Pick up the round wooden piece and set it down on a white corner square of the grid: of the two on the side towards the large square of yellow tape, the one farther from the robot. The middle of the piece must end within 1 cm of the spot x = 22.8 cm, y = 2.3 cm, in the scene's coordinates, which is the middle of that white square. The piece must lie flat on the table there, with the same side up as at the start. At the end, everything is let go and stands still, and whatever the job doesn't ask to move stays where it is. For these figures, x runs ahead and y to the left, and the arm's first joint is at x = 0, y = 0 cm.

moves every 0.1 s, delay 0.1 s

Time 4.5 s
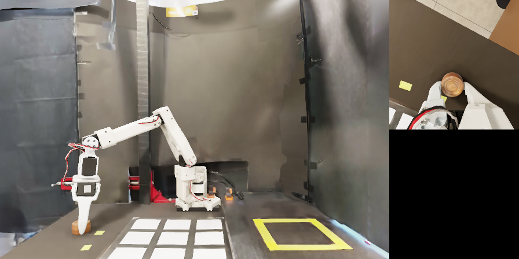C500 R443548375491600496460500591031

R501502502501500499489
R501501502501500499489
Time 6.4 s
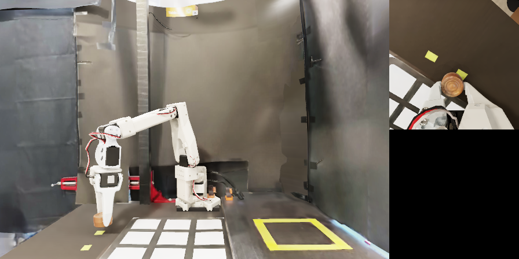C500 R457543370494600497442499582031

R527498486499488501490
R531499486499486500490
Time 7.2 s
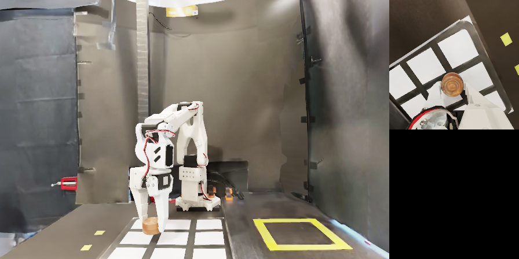C500 R480542359496600494415500552031

R524500489499489500490
R524501488499488500490
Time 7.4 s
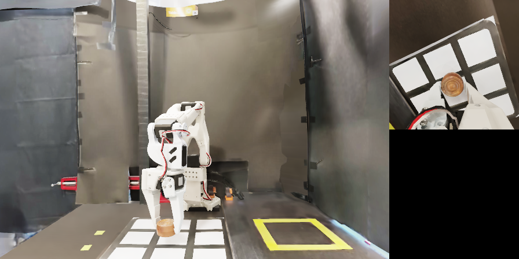C500 R486543357497600494410500543031

R530501484499484500490
R521500486499489500490
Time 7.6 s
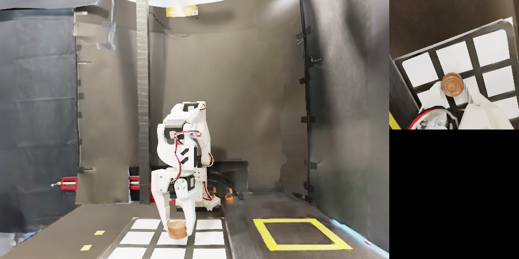C500 R491543356498600495406500533031

R518501487498490500490
R522503485497486500490
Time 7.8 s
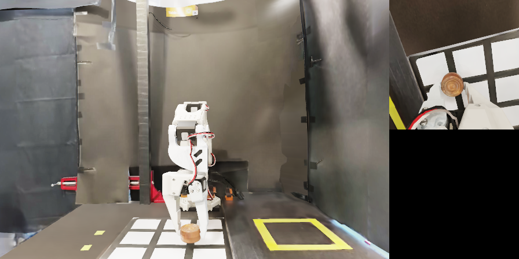C500 R495544354498600494403500525031

R519508488498483500490
R511512490498484501490
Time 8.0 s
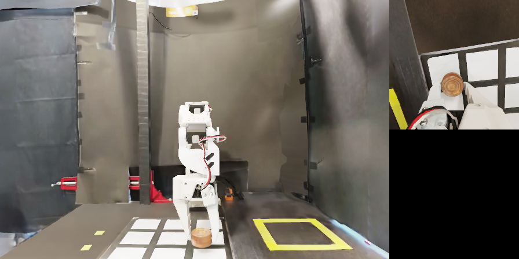C500 R500545352499600495401500515031

R505509493498491500490
R502505494498498500490
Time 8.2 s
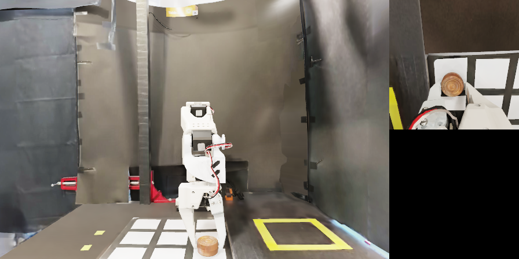C500 R501548352499600494400500505031

R501503495498500500524
R501502496499500500524
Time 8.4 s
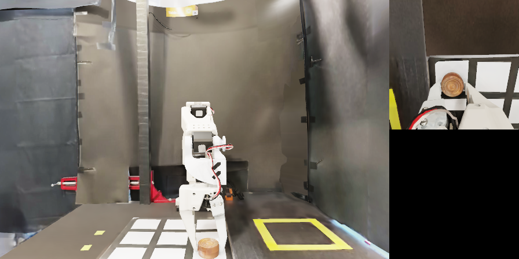C500 R501548351499600493400500504033

R501501497499500500518
R501500497499500500505
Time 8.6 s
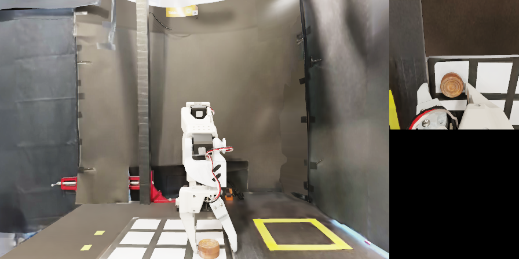C500 R501549351499600494400500504051

R501499497
R501499496
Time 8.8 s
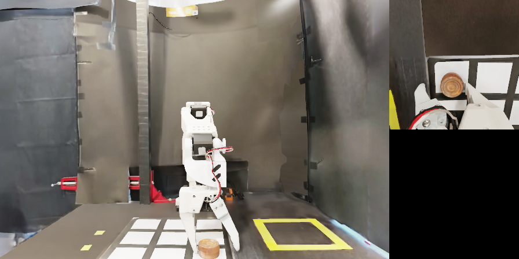C500 R501549351499600494400500504054

R501499496
R496492496498502500500
R492484495498503500500
R493474494498503500500
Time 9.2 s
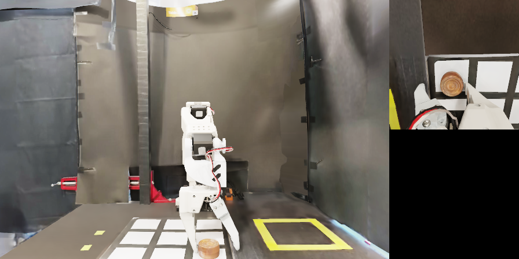C500 R501548352499600496400499505054

R494466492496503500500
R495469492495502500500
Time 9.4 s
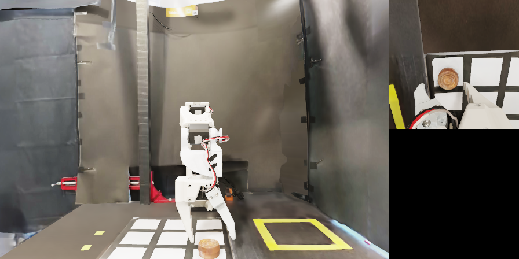C500 R500543351499600497400499507054

R495474492496502500500
R498486495
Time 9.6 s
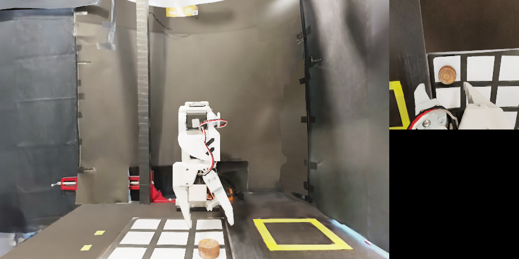C500 R499538351499600496400499508054

R500496496497500500500
R500498497
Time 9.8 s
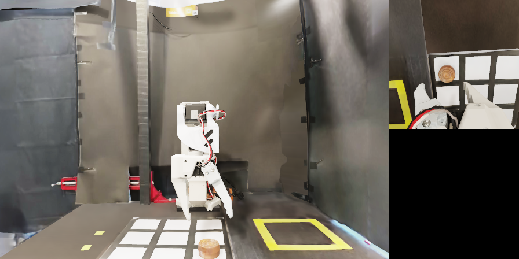C500 R499536350499600495400499509054

R500498498
R500498498
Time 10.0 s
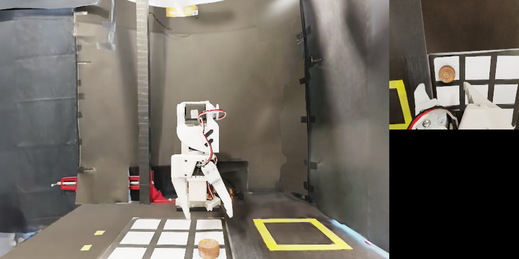C500 R499536350499600494400499508054

R500499498
R500499498
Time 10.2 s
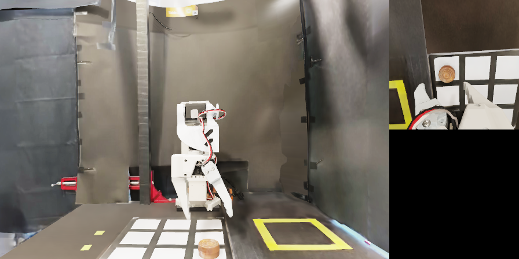C500 R499535350499600494400499508054

R500499498
R500499498
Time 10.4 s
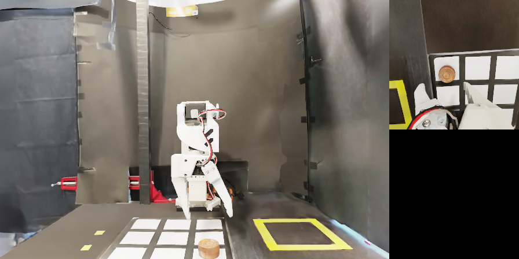C500 R499535350499600494400499508054

R500499498
R500499498
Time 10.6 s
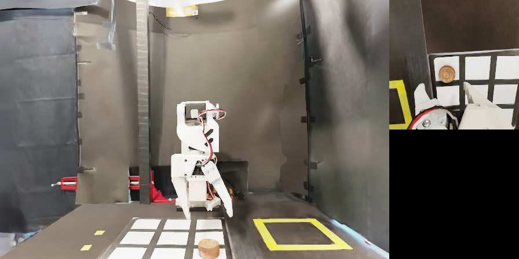C500 R499535350499600494400499508054

R500499498
R500499498
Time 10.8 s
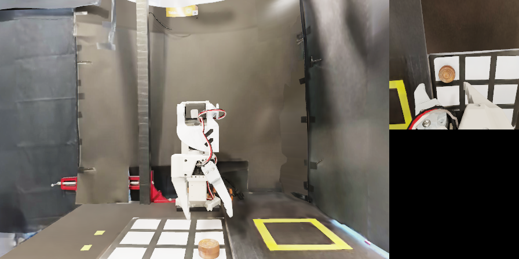C500 R499535350499600494400499508054

R500499498
R500499498
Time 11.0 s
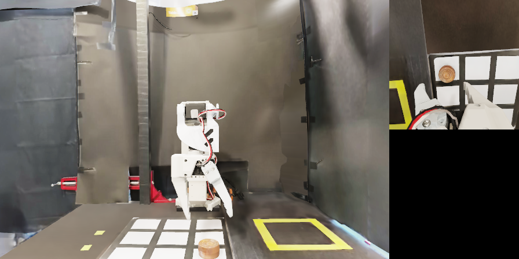C500 R499535350499600494400499508054

R500499498
R500499498
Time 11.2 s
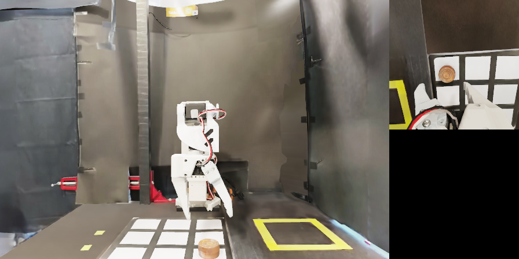C500 R499535350499600494400499508054

R500499498
R499499498
R499499498
R500499498
R500499498
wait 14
done
